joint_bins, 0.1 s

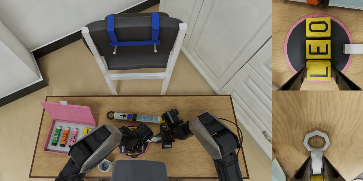R joints 26 133 -67 -3 16 112, 320 -88 313, -3 44 -90, -100 -6 0, 22. L joints -48 139 -85 22 13 -50, 267 35 322, 1 -1 -100, 7 -100 1, 55. Camera 160 -1 1276, 41 3 -91, 2 -100 -2

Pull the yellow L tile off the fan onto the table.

128 128 128 128 128 128 24 128 128 126 130 127 127 98
